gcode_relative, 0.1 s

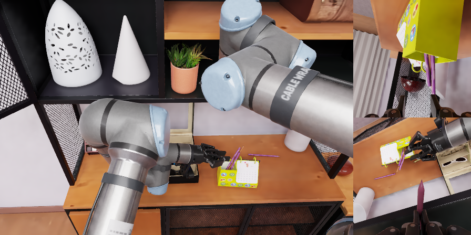R 495 -195 524, 42 -18 -89, 38 92 0, 6. L 552 -240 169, 16 -94 -29, 96 22 -20, 36. Camera -111 2 947, 76 -4 -65, -4 -100 2

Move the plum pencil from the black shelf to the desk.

T1 G91 G1 X-16.3 Y-8.1 Z-1.7 A0.6 B3.0 C-2.0 S0.2
T2 G91 G1 X3.0 Y3.8 Z-2.9 A1.0 B5.9 C3.7 S62.2
